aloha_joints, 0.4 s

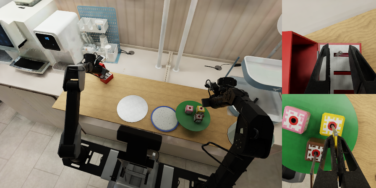R joints 5 116 -87 40 6 -15, 409 -279 207, 40 15 -91, 35 -94 0, 2. L joints 14 154 -115 13 -26 26, 592 406 109, 66 -26 -70, -37 -93 0, 21. Camera -95 -41 904, 56 15 -82, 26 -97 0
[0.246, 2.696, -2.002, 0.229, -0.446, 0.449, 0.23, 0.092, 2.028, -1.519, 0.702, 0.103, -0.267, 0.02]

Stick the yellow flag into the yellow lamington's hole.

[0.246, 2.694, -2.000, 0.228, -0.445, 0.449, 0.24, 0.091, 2.036, -1.483, 0.664, 0.104, -0.265, 0.00]
